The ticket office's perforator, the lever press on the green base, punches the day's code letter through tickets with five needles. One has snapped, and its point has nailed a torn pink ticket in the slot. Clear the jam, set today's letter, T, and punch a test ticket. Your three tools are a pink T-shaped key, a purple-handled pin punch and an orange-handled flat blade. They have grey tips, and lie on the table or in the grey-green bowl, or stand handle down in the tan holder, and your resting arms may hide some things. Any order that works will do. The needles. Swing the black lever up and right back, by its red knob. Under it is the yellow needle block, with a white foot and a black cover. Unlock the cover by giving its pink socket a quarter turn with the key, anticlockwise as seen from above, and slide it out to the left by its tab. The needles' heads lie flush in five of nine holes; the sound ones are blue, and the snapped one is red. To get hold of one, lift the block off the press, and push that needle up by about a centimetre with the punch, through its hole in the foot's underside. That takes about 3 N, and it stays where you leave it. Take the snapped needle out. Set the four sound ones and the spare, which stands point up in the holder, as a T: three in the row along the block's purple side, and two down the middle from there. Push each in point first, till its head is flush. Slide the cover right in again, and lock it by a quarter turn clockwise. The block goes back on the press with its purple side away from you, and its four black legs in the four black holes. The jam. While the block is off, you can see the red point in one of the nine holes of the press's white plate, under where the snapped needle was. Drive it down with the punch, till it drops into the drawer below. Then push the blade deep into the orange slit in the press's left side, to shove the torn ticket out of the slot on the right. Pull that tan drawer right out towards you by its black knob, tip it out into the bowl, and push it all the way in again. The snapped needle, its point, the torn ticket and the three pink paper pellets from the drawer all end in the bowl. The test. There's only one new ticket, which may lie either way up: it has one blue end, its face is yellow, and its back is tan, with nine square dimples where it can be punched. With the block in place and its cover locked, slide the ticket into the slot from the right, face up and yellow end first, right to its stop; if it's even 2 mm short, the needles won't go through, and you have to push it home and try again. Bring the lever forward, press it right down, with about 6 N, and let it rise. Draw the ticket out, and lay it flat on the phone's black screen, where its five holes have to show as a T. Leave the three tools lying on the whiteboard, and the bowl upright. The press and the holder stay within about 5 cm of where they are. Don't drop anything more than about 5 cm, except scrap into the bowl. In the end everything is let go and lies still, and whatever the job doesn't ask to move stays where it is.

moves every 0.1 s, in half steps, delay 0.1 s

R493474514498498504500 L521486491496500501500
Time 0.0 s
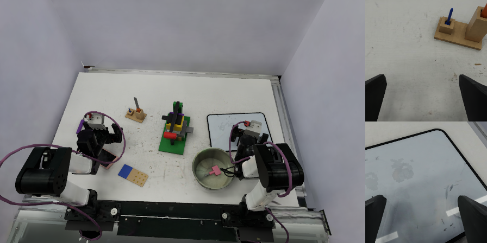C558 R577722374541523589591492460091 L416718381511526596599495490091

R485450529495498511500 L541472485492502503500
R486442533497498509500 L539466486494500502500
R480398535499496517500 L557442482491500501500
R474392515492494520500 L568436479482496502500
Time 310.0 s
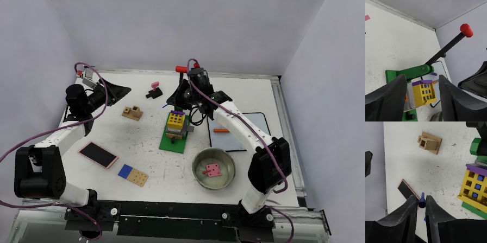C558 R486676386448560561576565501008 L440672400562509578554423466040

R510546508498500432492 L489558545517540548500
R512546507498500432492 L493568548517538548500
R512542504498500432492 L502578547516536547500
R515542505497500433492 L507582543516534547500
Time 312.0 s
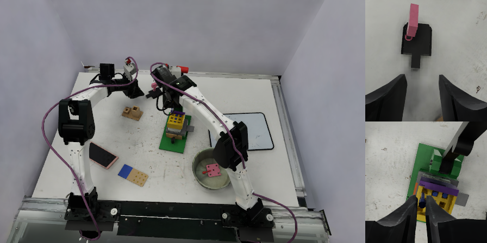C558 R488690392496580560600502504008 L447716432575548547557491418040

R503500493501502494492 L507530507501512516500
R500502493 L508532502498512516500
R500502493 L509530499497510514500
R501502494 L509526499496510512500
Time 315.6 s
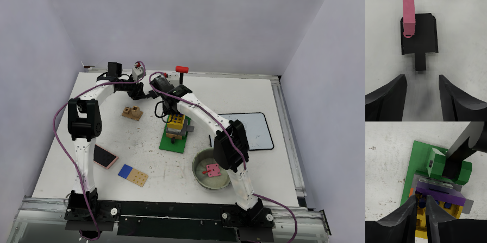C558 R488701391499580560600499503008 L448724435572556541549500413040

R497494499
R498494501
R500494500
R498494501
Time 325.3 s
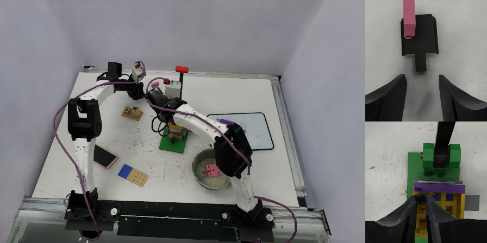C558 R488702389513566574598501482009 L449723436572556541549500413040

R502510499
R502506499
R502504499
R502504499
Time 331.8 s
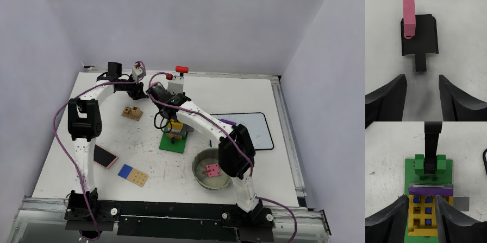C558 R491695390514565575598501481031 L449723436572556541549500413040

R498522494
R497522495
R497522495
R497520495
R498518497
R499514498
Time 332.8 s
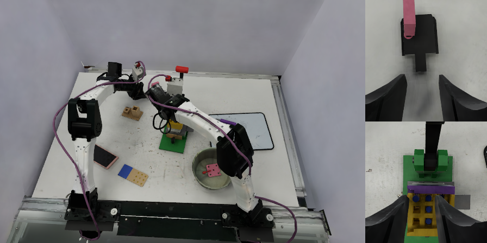C558 R491698390515566574598499481031 L449723436572556541549500413040

R500496500
R499492498
R499492498
R499492498
R499496498500500500480
R499496498500500500480
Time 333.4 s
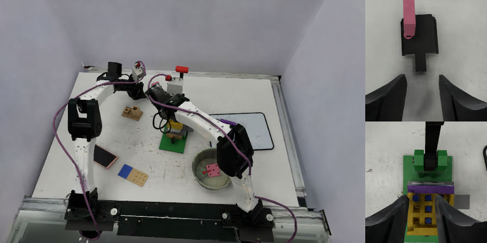C558 R491697389515566573598499481026 L449723436572556541549500413040

R499496498501500502485
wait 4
R500508500
R500518500
R500528500
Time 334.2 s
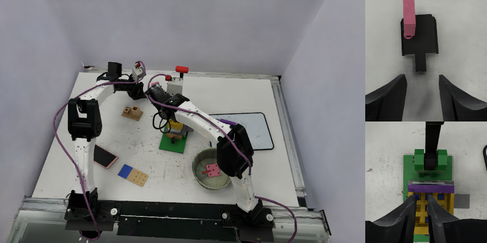C558 R490697390515566574598500481011 L449723436572556541549500413040

R502536499
R502536499
R501532502
R501524502
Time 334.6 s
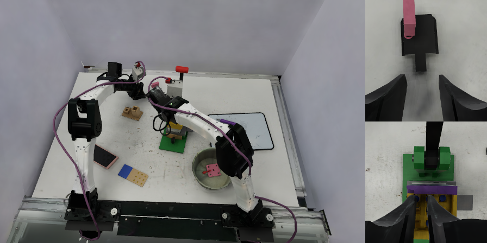C558 R490701390515566574598500481011 L449723436572556541549500413040

R502524499
R503526498
R505530497
R505532497
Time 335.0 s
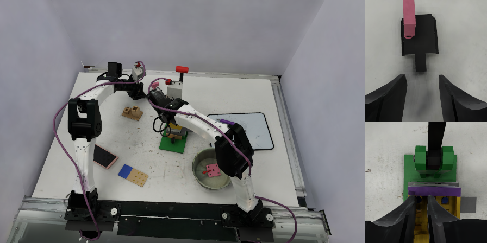C558 R490702390514565574598500481011 L449723436572556541549500413040

R505536497
R505536497
R505532497
R505528497
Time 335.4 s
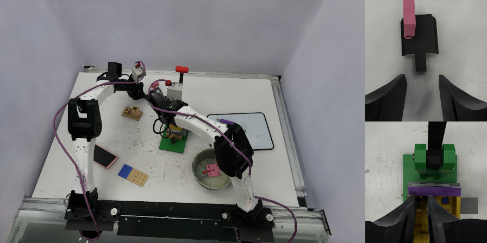C558 R490704390515565575598500480011 L449723436572556541549500413040

R505526497
R505526497
R505524497
R505518497
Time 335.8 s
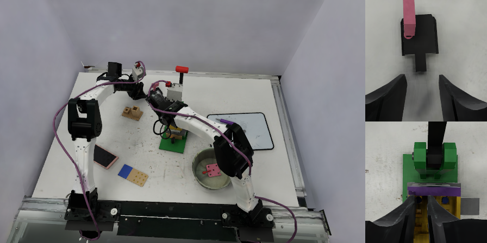C558 R490705390515564575598501480011 L449723436572556541549500413040

R502518496493498497500
R501518494493498497500
R501516494493498497500
R501516494493498497500
R501516494493498497500
R501516494493498497500
R501516494493498497500
R501514494493498497500
R501514494495498496500
R501514494495498496500
R501514494495498496500
R501514494493498497500
R501514494493498497500
R501514494495498496500
R501504494493498497500
R502494492493498497500
R502482492493498497500
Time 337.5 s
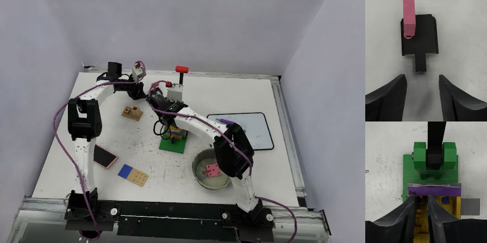C558 R490705390515564575598501480011 L449723436572556541549500413040

R501468490
R499454491
R500448488
R502450482497498499525
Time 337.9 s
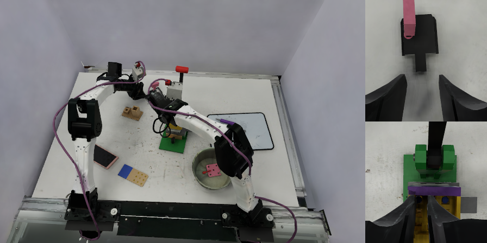C558 R490702389514566574598500481011 L449723436572556541549500413040

R503448476500500500525
R506434465504502499518
R501416451507502503500
R499416455509502503500
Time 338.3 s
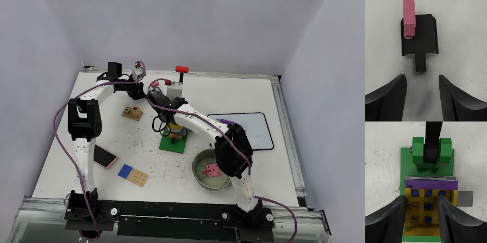C558 R490702386515569571598497481036 L449723436572556541549500413040

R501418466509502503500
R505420489514504507500
R507420503518506510500
R506420506518506510500
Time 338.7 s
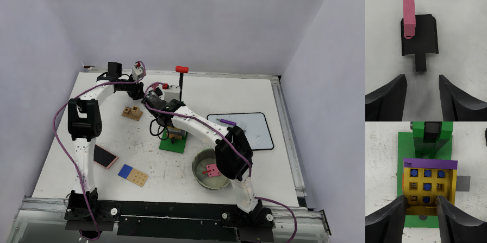C558 R490702381516571569598494483036 L449723436572556541549500413040

R506420506518506510500
R504422507518504510500
R502430511518504510500
R499450510514504507500
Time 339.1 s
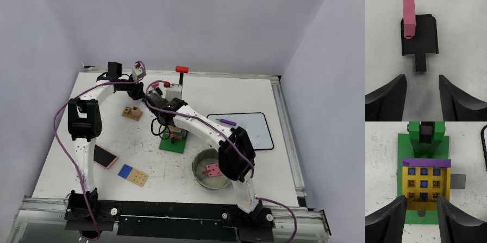C558 R491695380515569571598498482036 L449723436572556541549500413040

R497480509508502502500
R496506508
R497518502
R498518504
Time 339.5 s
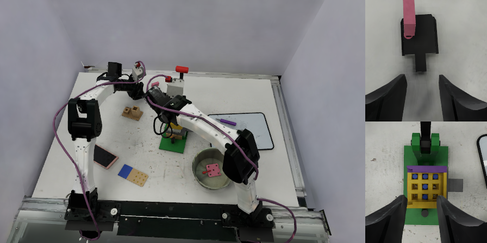C558 R491690381514566574598501481036 L449723436572556541549500413040

R497520502
R497518502
R497518502
R497516502
R498512501
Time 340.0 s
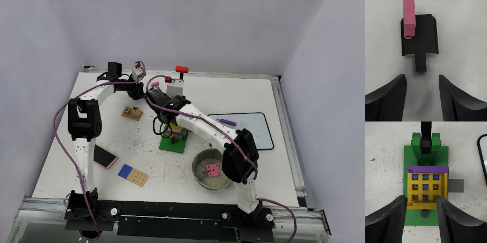C558 R490691382515566574598500481036 L449723436572556541549500413040

R500506500
hold
hold
hold
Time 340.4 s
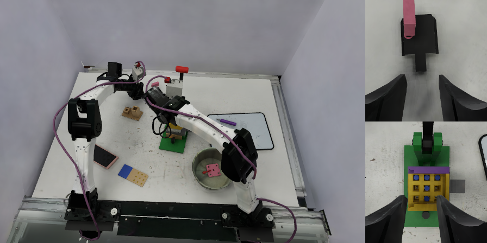C558 R490692382515566574598500481036 L449723436572556541549500413040

hold
R503502498
R503502498
R502502496
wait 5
R503496501504492502500 L512514507500496500500
R506494501505482504500 L522528515500492500500
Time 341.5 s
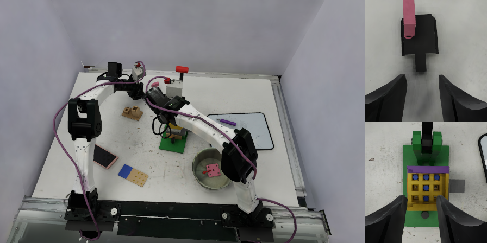C558 R490693382515566574598499481036 L449723436572556541549500413040

R508486504510468508500 L528538520500490500500
R502462511518458517500 L532552520498488501500
R499446520524452522500 L527558516497490502500
R496440527526448526500 L516554513497490502500
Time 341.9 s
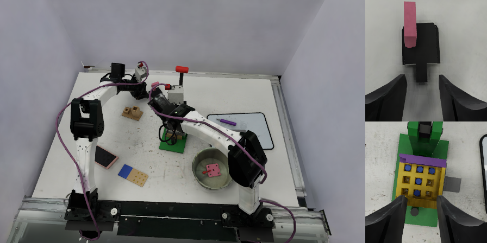C558 R494696379504566575600497497036 L453726438571555543551501414040

R488444529526444526500 L508546512498492501500
R486450526527442523500 L504540514498494501500
R484452523526440521500 L504534509
R483448521527438523500 L503530505
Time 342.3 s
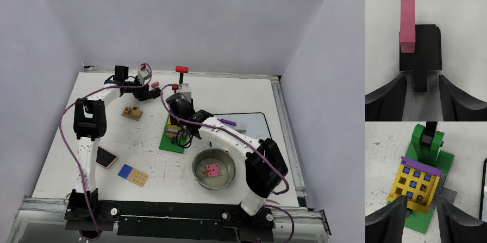C558 R498695381482560578598504520036 L454731439571556544553500415040

R483444521527438523500 L502518506
R483444518530436523500 L503512508
R484444513529436522500 L503512508
R484444508529434522500 L503512508
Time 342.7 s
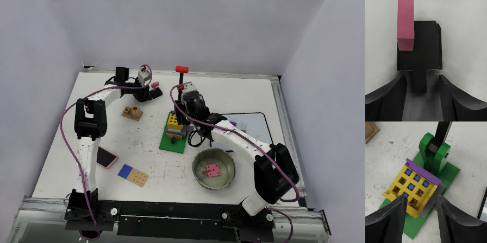C558 R499693383462554575591508541036 L454732439571556544553500415040

R483442507530434523500 L503512505501496502460
R484440505530434523500 L502512503499496503460
R487442502531434522500 L500512500498498501474
R489442498530432521500 L498512497498498501486
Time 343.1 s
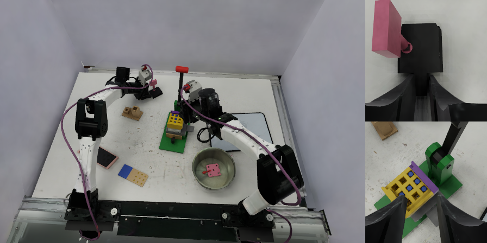C558 R501691385438544565575510565036 L455732440570555545554501416016

R489446495530432521500 L498512497498500501486
R490454492529430519500 L498512497498500501486
R490460492527430518500 L498512494
R491464494527430518500 L498510494
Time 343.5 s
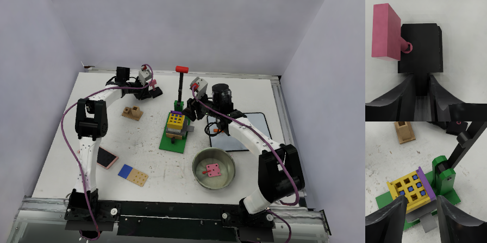C558 R503688386422535552558508581036 L455732440570555546554501416016

R492454496527434518500 L498496494
R493442497529440519500 L498482494
R494442494527446518500 L498472494
R495454492519460514500 L498472494
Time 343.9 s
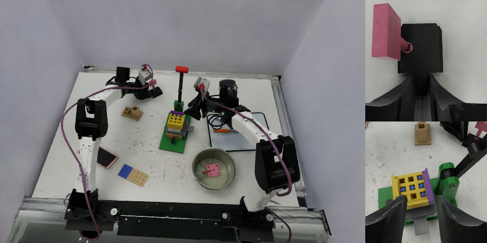C558 R503687387410527534536504593036 L455732441570555546554501416016

R493468490511472510500 L498464494
R495474492505480508500 L498458494
R497474495504486507500 L498452494
R497474499504488507500 L499446496
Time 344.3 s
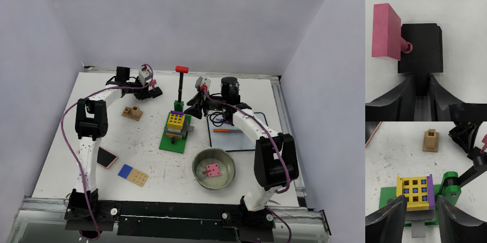C558 R503685386406523526526500596036 L455732440569556546555501416016

R498474501503490508500 L499442496
R498478501502492506500 L501436497
R502488499501494504500 L499436498
R502496499 L502436499
